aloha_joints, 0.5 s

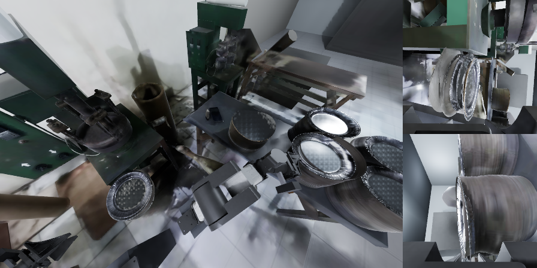R joints -97 96 45 42 27 92, -97 -677 188, -56 -82 -13, 5 13 -99, 25. L joints 52 132 75 -80 62 54, 247 289 33, 48 -82 -32, 10 -30 95, 51. Camera -8 -210 674, 46 -34 -82, -59 -80 0
[0.900, 2.297, 1.309, -1.404, 1.089, 0.945, 0.69, -1.687, 1.675, 0.787, 0.735, 0.479, 1.614, 0.34]

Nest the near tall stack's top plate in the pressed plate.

[0.900, 2.297, 1.309, -1.404, 1.089, 0.945, 0.68, -1.701, 1.728, 0.841, 0.715, 0.445, 1.607, 0.27]
